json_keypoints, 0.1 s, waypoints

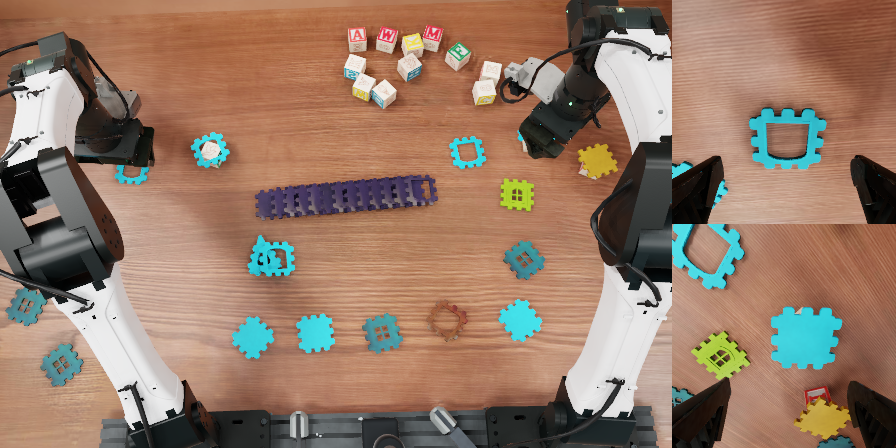R 435 -282 83, 0 0 -100, 71 -71 -1, 81. L 431 398 36, 0 1 -100, -10 -99 -1, 79. Camera 34 33 887, 31 2 -95, -2 -100 -3
{"right": {"points": [435.5, -281.9, 203.3, 399.3, -245.9, 83.5, 470.6, -317.2, 83.0]}, "left": {"points": [430.5, 396.9, 156.3, 425.7, 348.5, 36.0, 435.8, 446.7, 36.5]}}

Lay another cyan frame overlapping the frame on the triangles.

{"right": {"points": [436.6, -281.5, 203.7, 400.4, -246.3, 83.9, 471.1, -316.9, 83.4]}, "left": {"points": [430.0, 397.4, 139.9, 422.4, 347.5, 20.1, 432.7, 446.9, 19.7]}}
